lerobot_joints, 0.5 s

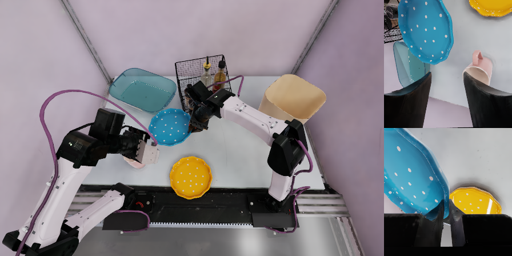R joints 44 108 96 -53 -6 58, 278 37 164, 24 39 -89, -17 -89 -43, 7. L joints -23 51 68 -74 19 83, 176 206 251, 36 -51 -78, -81 24 -53, 51. Camera -124 8 849, 51 3 -86, 1 -100 -3
{"right_j1.pos": 44.0, "right_j2.pos": 107.9, "right_j3.pos": 96.4, "right_j4.pos": -53.3, "right_j5.pos": -6.2, "right_j6.pos": 57.9, "right_grip.pos": 8, "left_j1.pos": -22.7, "left_j2.pos": 50.6, "left_j3.pos": 67.8, "left_j4.pos": -74.4, "left_j5.pos": 19.2, "left_j6.pos": 83.4, "left_grip.pos": 59}

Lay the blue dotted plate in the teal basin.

{"right_j1.pos": 43.9, "right_j2.pos": 107.1, "right_j3.pos": 97.0, "right_j4.pos": -52.1, "right_j5.pos": -8.4, "right_j6.pos": 57.8, "right_grip.pos": 0, "left_j1.pos": -27.2, "left_j2.pos": 52.0, "left_j3.pos": 64.1, "left_j4.pos": -71.4, "left_j5.pos": 15.6, "left_j6.pos": 81.9, "left_grip.pos": 59}
